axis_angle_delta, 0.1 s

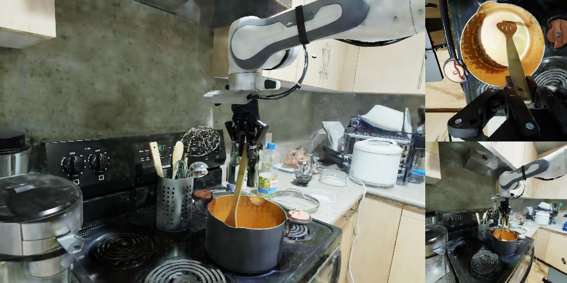R 566 -90 292, -5 -10 -99, 99 -10 -4, 25. Camera 204 517 440, 61 -77 -17, -77 -63 6

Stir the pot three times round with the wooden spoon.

position: -2.7 -5.5 -2.8; rotation: 0.98 -0.21 0.06 16.5; gripper: 0.0
